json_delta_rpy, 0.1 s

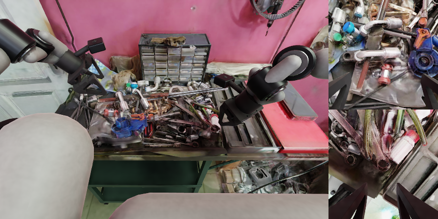R 397 -132 124, 22 23 -95, 55 -83 -7, 37. L 495 266 188, 20 -54 -82, -94 -34 0, 89. Base. Camera 65 61 505, 70 0 -71, 1 -100 0

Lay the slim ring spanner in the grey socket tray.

{"right": {"position": {"x": -2.4, "y": 13.6, "z": -0.6}, "rotation": {"roll": -0.2, "pitch": 0.2, "yaw": 1.6}}}
